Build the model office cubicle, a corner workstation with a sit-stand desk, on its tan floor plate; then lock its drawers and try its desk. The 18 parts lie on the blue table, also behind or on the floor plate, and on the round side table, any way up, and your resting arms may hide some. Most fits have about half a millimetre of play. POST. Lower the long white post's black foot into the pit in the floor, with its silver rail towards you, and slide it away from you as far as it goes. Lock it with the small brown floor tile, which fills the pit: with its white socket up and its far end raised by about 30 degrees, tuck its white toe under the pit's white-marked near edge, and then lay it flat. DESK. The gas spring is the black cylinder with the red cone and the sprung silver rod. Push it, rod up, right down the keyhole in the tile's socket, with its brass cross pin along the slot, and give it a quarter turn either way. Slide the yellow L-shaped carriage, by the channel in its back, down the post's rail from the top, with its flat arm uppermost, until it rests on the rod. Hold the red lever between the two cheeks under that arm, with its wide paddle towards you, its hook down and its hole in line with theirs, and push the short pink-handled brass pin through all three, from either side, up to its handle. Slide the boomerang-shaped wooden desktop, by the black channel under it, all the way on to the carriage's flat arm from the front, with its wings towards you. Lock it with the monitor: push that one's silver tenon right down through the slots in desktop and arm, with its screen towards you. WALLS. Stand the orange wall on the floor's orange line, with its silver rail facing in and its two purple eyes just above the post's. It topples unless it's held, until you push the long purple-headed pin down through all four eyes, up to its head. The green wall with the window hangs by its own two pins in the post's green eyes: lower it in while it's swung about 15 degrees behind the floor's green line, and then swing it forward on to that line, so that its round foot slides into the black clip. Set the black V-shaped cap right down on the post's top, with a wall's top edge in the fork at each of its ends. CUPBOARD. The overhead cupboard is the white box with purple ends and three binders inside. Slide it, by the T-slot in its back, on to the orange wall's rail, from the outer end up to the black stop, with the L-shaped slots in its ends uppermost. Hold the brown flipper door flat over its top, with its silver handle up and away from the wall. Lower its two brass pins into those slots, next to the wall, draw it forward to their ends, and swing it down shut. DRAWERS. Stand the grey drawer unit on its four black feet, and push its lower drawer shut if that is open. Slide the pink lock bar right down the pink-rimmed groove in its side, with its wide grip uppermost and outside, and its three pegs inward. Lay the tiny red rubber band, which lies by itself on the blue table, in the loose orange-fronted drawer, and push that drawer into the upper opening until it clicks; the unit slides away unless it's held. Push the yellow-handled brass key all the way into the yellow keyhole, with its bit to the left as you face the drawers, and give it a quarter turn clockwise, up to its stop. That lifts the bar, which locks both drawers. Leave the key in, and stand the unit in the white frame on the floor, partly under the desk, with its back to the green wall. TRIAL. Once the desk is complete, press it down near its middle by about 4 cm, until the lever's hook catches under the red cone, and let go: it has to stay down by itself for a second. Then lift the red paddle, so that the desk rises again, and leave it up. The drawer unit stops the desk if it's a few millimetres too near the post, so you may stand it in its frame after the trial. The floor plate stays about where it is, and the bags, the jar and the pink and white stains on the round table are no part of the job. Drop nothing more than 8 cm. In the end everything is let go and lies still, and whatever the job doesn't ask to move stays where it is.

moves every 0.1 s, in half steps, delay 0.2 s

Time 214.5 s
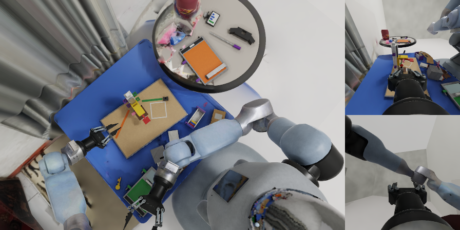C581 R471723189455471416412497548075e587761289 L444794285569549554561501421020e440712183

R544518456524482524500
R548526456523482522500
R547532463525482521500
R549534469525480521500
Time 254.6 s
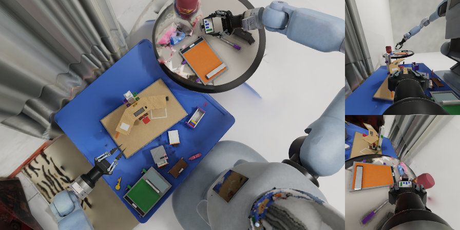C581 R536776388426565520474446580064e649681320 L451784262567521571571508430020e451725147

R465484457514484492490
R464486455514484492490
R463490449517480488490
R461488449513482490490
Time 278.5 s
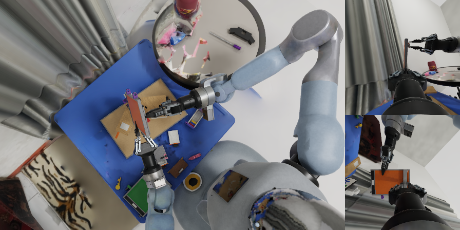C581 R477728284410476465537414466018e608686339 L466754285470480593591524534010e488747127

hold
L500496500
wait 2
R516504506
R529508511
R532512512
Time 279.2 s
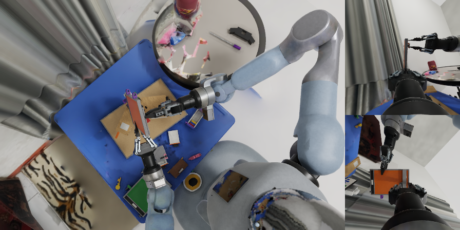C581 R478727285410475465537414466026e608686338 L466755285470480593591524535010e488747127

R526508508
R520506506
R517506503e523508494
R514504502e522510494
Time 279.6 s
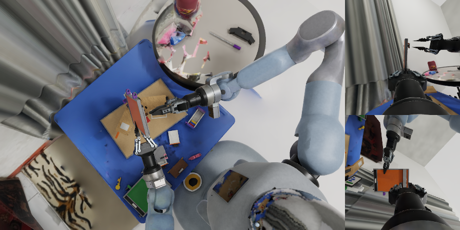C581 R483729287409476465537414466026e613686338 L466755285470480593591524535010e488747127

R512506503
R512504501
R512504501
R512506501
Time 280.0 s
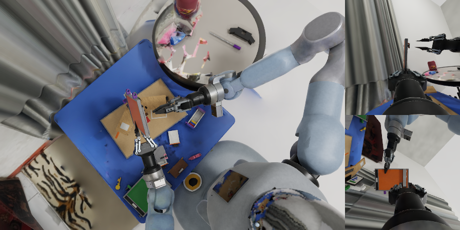C581 R486729288409475465537414465026e617687337 L466755285470480593591524535010e488747127

R506504499
R504504498
R501502497
hold
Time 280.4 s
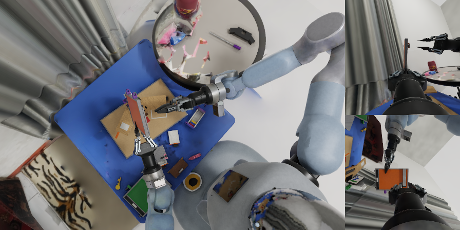C581 R487730289410475465537414465026e619687336 L466755285470480593591524535010e487746127

R501502497
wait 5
R501494513490502498500 L478514486495506498491
R500488529479506498500 L456526472491512495491
R500484533477510497500 L442530465490512498491
R504490533477510497500 L442534469490514498491
R507490534477510497500 L440538470488516497491
R508492536476508496500 L438538471488514497491
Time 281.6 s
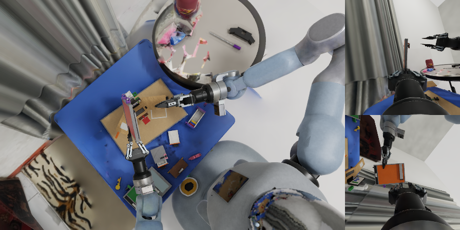C581 R488728294408473473534409476026e621687335 L459759280478486596594522525010e481738123

R512492536477508497500 L440540475488516497491e481474493
R516496539477510497500 L440546479485518496491e485486500
R517498536476510496500 L435542477488514497491
R521500541474510496500e538506482 L437546483485516496491
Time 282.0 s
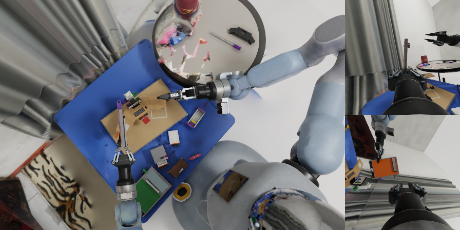C581 R490727302405472483530405490026e625687334 L449767275491495599598519510010e474731121

R525502546472510497500 L440556490484520494491
R523506540479508497500 L448546493488516497491e487516528
R528508542477510497500 L455552503485516496491e489528538
R538512553472512495500 L463560510483520492491
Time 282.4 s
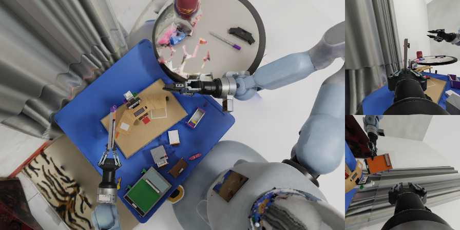C581 R494728309404473494527404504026e631688331 L440775272504504600599516495010e470729124

R527512536480508496500 L465538510489512496491
R527512536480508496500 L479540516489512494491
R538516544472510497500 L499556527485520491491
R536518541479510497500 L492544526489516494491
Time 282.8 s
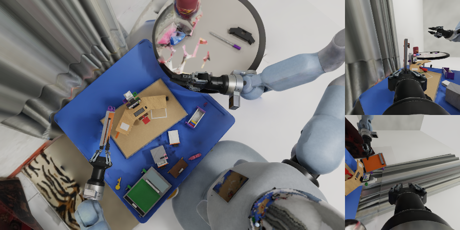C581 R500729318403475505526405517026e637687328 L433784273516513598598512482010e467734132

R535520537479508497500 L497540528489512496491
R542522544474510496500 L512546532487514495491
R539522542478510495500 L519538531489514494491
R540524539479508497500 L511530524494510496491
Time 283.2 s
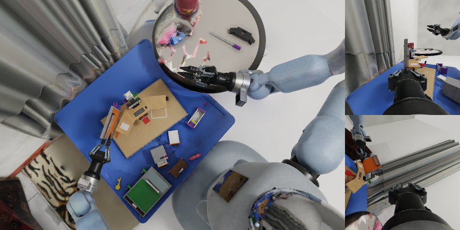C581 R508733327403479516525410534026e644685324 L435794279531521593594505467010e463739145

R546524543477510497500 L508530516495506498491e501518537
R544528544478510495500 L511530515495504498491
R545528541478508495500 L504528509
R549530544476510496500 L499534503
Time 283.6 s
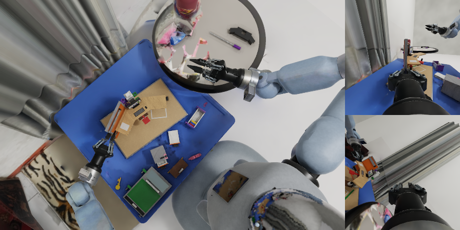C581 R517738336404485525525416547026e650683319 L439800283539525589592501460010e462742154

R549530544479510497500 L500536500
R546532538479510497500 L500522500
R551536540476510496500 L498508501
R550534537478510495500
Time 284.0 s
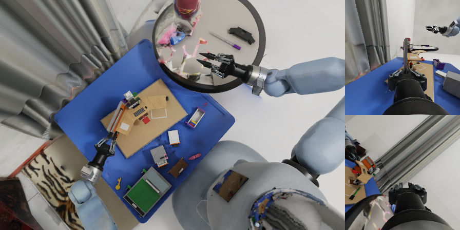C581 R526744344406492533527424559026e656681314 L439806284539525589592500460010e463744157

R551534538478510495500
R552534538476510496500e510480489
R552532538479510497500e506478493
R550538532478508495500
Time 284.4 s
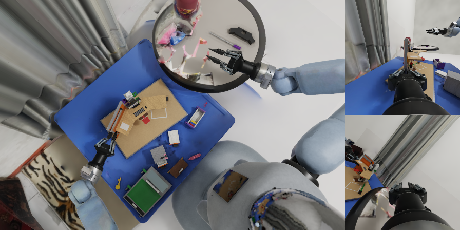C581 R535750350408501538528433569026e660679309 L439806284539525589592500460010e463744158

R554540532476510496500
R550534532480510496500
R551536529478510495500
R554538530476510496500
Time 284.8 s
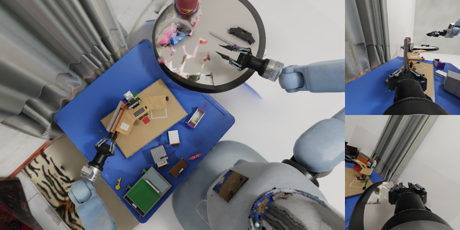C581 R545757357411510544532446578026e662676307 L439806284539525589592500460010e463744158

R550534528479508497500
R551538525479508497500
R556540525476510496500
R548536522480510494500
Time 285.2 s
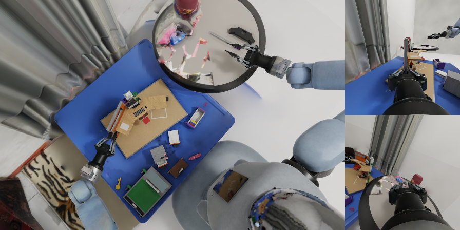C581 R556766362414522547536460584026e663673304 L439806284539525589592500460010e463744158

R547536520478510495500
R552542518474510496500
R547536516480510496500
R543536511480510496500
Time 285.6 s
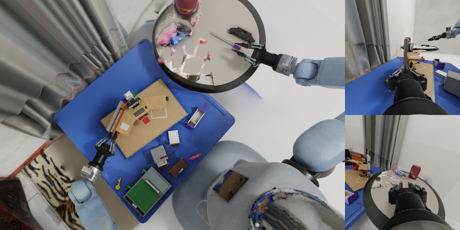C581 R566774366418532547541475588026e664672303 L439806284539525589592500460010e463744158

R540536506478508495500
R542534509480508496500
R526518508490506498500
R520518504490504498500e508506490
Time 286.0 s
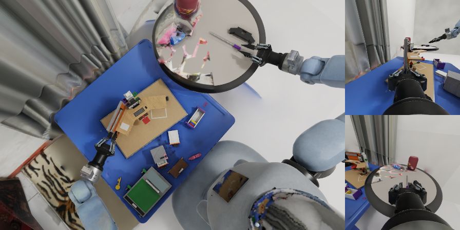C581 R575782367422542547546487588026e665671302 L439806284539525589592500460010e463744158

R518520501488504497500e509508487
R520514506490506498500
R514512502493504499500
R512512501493504499500
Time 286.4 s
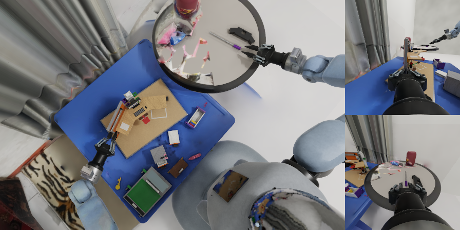C581 R579786368424547545548494587026e666671301 L439806284539525589592500460010e463744158

R512510501493504499500
R510508502495502498500
R511508504495502498500
R511508504496502500500
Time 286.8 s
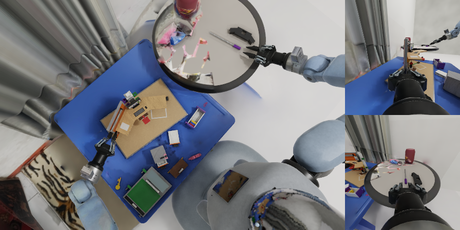C581 R581788367426550544550498587026e666671300 L439806284539525589592500460010e463744158

R508506503e507508490
R504504500e508508490
hold
hold
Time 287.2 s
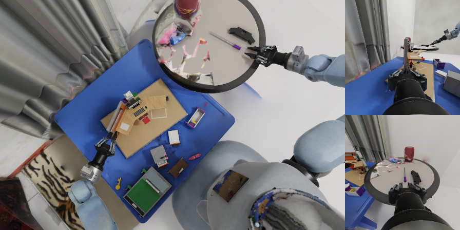C581 R583789367426551544551500586026e667672300 L439806284539525589592500460010e463744158

hold
hold
R487508510
R474514516
R472512515
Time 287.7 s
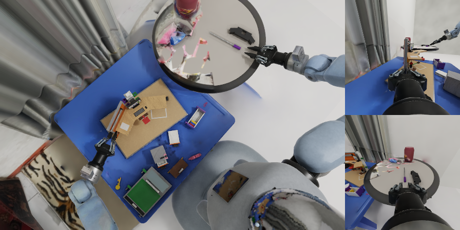C581 R582789368426551544551500586026e667673300 L439806284539525589592500460010e463744158

R482512513
R488512512
R487510510
R489508509
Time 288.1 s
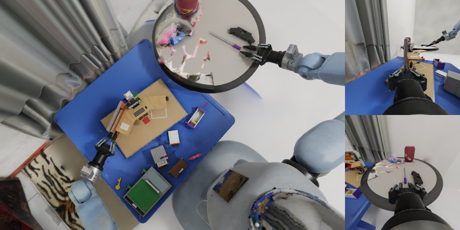C581 R578792370426551544551500586026e664675303 L439806284539525589592500460010e463744158

R488506508
R494502505
R494504505
R493506508
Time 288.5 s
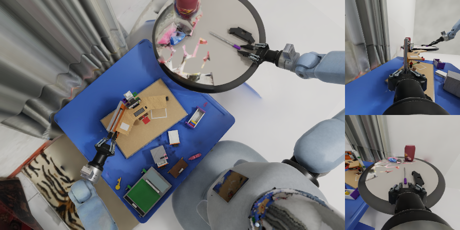C581 R576794371426551544551500586026e662676306 L439806284539525589592500460010e463744158

R490504507
R494502505498500501474
R497500503498500501474
R499500503500500500484
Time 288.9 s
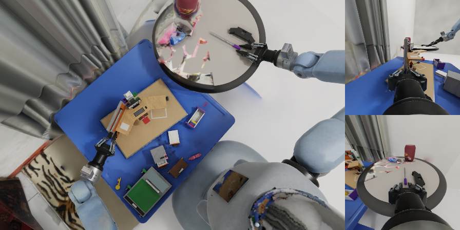C581 R575794372426551544551500586021e662677307 L439806284539525589592500460010e463744158

R499500503500502500488
R499500503500502500488
R498500501500500500488
hold
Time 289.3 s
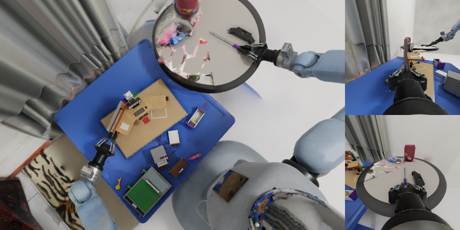C581 R575795373426552544551500586013e661677307 L439806284539525589592500460010e463744158

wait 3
R498470501
R498438501
R484436508509490496490
R466456511517478488490
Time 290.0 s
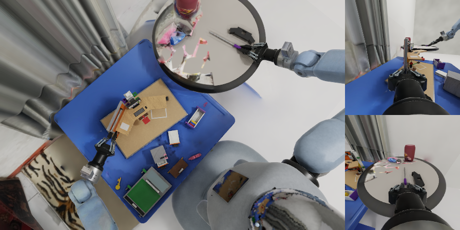C581 R575791373427553543551500586013e663676305 L439806284539525589592500460010e463744158

R454466510519474485490
R451464509521474484490
R442464503522474486490
R435462497522474486490
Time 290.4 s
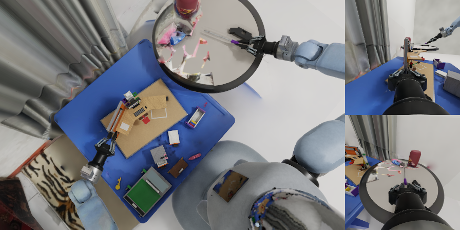C581 R569783374426556538536486592013e666674301 L439806284539525589592500460010e463744158

R431466488519474485490
R427464485517476485490
R446474487512484492490
R445474486510484493490e488498517
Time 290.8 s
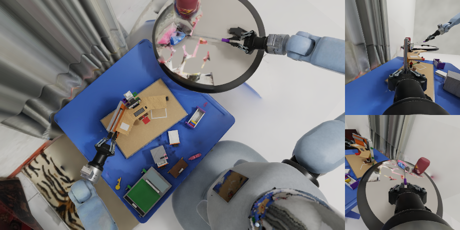C581 R557777374427560533516468593013e665675302 L439806284539525589592500460010e463744158

R441478481514480487490e485500520
R437474478513480490490
R440478475511482491490
R436476476513482490490
